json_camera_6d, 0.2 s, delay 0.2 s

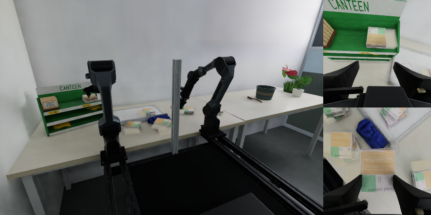R 139 -14 1137, -30 86 41, 27 -34 90, 69. L -424 -84 1022, -47 45 76, 76 -22 60, 87. Camera 519, 1 -93 -36
{"right": {"position": [0.139, -0.014, 1.137], "rotation": [-0.913, -0.386, 0.130, 0.271, -0.337, 0.902], "gripper": 0.069}, "left": {"position": [-0.424, -0.084, 1.022], "rotation": [-0.440, -0.865, 0.241, 0.765, -0.221, 0.605], "gripper": 0.087}}

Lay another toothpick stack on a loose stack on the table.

{"right": {"position": [0.108, 0.002, 1.112], "rotation": [-0.908, -0.396, 0.137, 0.282, -0.333, 0.900], "gripper": 0.058}, "left": {"position": [-0.424, -0.084, 1.022], "rotation": [-0.440, -0.865, 0.241, 0.765, -0.221, 0.605], "gripper": 0.088}}
